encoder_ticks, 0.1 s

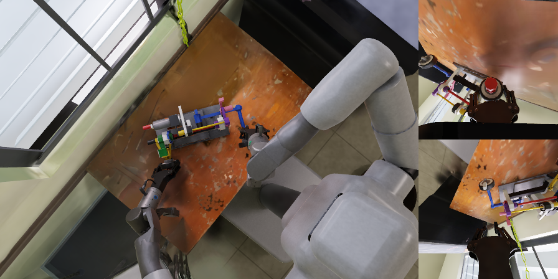R joints 128 9 -127 -118 37 51 57, 321 -96 221, 25 -31 -92, 77 64 -1, 24. L joints -68 54 103 -76 90 -25 29, 465 166 54, 21 -69 -69, 56 67 -49, 66. Camera 368 78 1330, 3 -6 -100, -78 -62 1
3503,2153,607,706,2463,2623,2693,24,1277,2659,3220,1183,3074,1761,2376,66

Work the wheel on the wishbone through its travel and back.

3503,2153,607,706,2463,2623,2693,24,1262,2658,3219,1177,3069,1732,2364,25
